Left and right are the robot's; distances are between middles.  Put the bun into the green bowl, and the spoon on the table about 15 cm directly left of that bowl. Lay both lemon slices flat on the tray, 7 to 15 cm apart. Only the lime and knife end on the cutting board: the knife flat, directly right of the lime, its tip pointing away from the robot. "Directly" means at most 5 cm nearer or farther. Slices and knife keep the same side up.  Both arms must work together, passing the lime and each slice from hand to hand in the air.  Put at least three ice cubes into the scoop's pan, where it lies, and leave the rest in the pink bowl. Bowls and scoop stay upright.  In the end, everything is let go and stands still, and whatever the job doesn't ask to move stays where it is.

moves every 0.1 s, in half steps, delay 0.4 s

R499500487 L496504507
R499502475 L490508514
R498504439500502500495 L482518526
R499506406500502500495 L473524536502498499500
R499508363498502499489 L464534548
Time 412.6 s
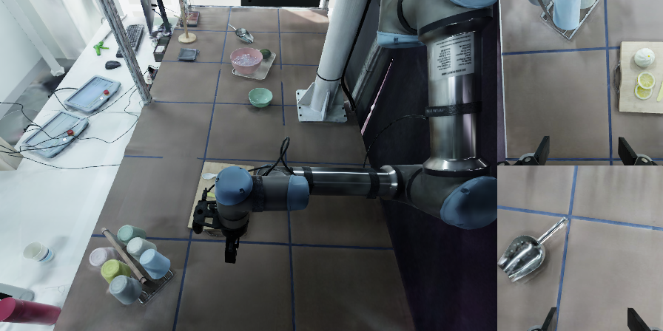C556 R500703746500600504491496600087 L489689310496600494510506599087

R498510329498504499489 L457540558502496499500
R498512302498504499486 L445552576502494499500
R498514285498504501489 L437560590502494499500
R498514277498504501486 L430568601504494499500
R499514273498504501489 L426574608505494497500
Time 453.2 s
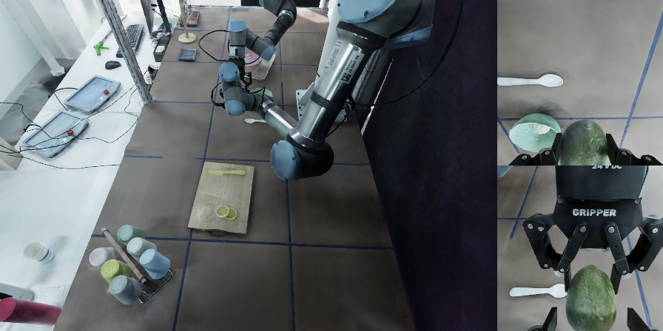C556 R485714509497587450400500505087 L484717499505587550401499511060

R500472531489540466488 L475520294500580500490
R500478531487550459488 L475520287502582501490
R499488527485560450482 L475520285502584499490
R499496525483568443486 L476520283502584499490
R498504520480576438480 L476520283502584499490
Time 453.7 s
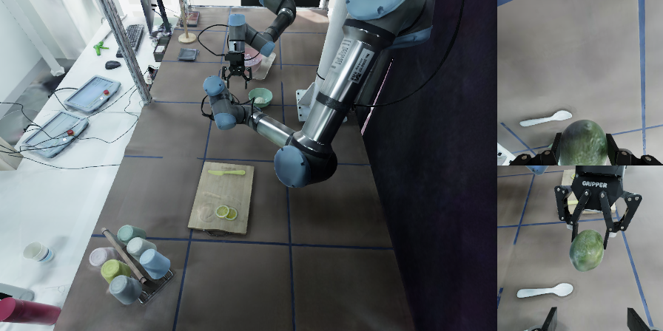C556 R485709512499585448401507514085 L481720475521587544410499544060

R497510518479580434483 L475522279501586498490
R498512516478582431478 L475522271501590498490
R498514516478584429483 L476522261501594498490
R498514514478584429478 L476524252501596496490
R496516513478584429483 L475522250501598496490
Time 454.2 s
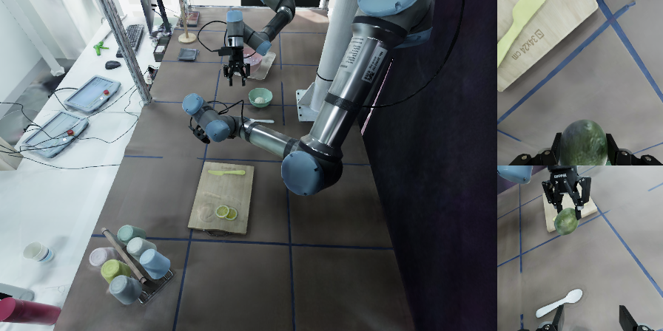C556 R485707515503579439420539546065 L477724443538587531438499578060

R496516513481578436482 L476526259501594496490
R497516512481570441486 L479532272501588496490
R499516510483560450486 L484546313501572496490
R500514508485552456491 L488558357501556496490
R500512508489540466491 L490558410501536498490
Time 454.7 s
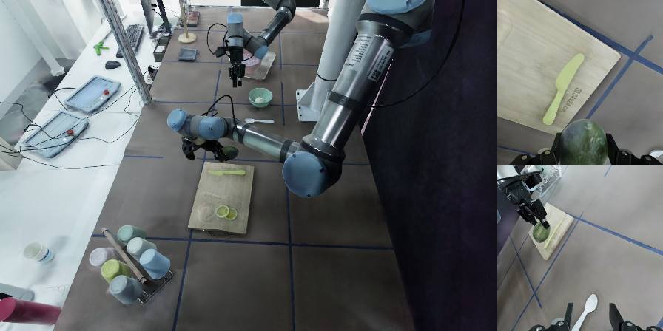C556 R485709517501570429465567566043 L473728412547587512475500597060

R500512506491532473494 L494554446501522498490
R500510506495522482500 L495542474500512500490
R501508504497514489500 L499530489500506500490
R501508504500508494500 L499518496500504500528
R501506504 L498510499500502500528
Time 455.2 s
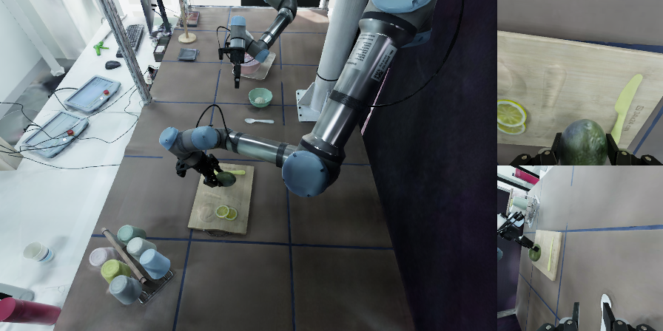C556 R485710517497565424495576565032 L471736392550587499502500600060

R501506502 L500504500500500500528
R501504502 L499502502500500500528
L499500502500500500524
L499500502500500500510
hold
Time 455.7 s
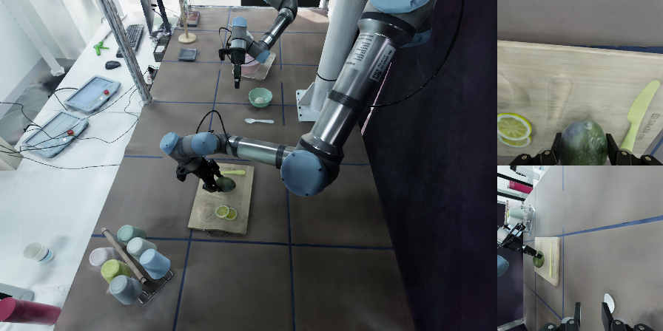C556 R485711518496565424503576565030 L471739390550587498505500600071

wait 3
L500490500
L501482498
L500454492502502507500
L499428483504506516500
L500428434505512535494
L502436388508516552494
